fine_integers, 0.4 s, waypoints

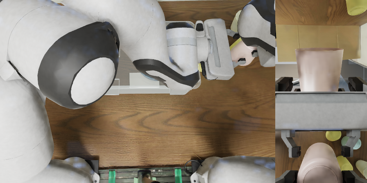R 389 -317 289, 0 0 -100, 100 3 0, 58. L 390 -288 252, 4 -100 -1, 100 4 0, 78. Camera 30 38 891, 32 -1 -95, 0 -100 1
38929,-31686,28856,21871,22514,0,5846,38993,-28827,25208,11821,12345,-11769,7770

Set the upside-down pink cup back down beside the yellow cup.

39766,-34656,26497,21865,22516,19,5328,38589,-21988,25234,11830,12331,-11814,7800
